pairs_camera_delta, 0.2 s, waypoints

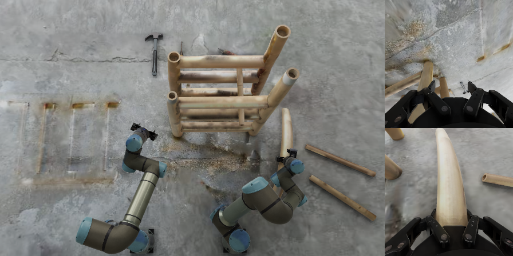R 591 200 2182, 6 -5 100, 98 20 -5, 77. L -259 3 1944, 7 -25 97, -89 -45 -5, 88. Camera 2158, 1 -31 -95

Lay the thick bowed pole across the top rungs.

R: position x=-1 y=-2 z=-5 rotation rx=+0.4 ry=+0.4 rz=+0.4 grip=-41 | L: position x=+0 y=+0 z=-1 rotation rx=-0.2 ry=+0.1 rz=-0.2 grip=-1
